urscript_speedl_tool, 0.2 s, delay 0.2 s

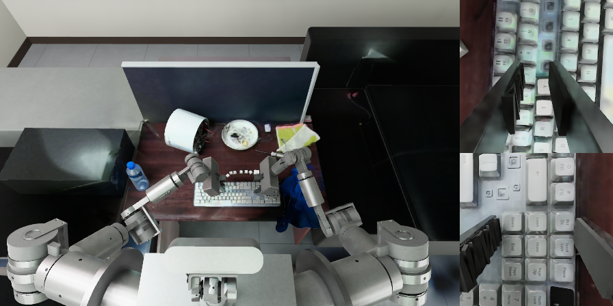R 132 1252 611, -40 91 1, 1 0 100, 55. L -38 1239 599, 40 91 2, 5 0 -100, 18. Camera 1289, 0 84 54, 100 0 0

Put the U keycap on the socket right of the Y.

speedl(in_tool([0.000, 0.000, 0.000, 0.00, 0.00, 0.00]), a=5) # right
rq_move(122) # right
speedl(in_tool([0.073, -0.143, 0.052, 0.46, 0.00, -1.03]), a=5) # left
rq_move(183) # left
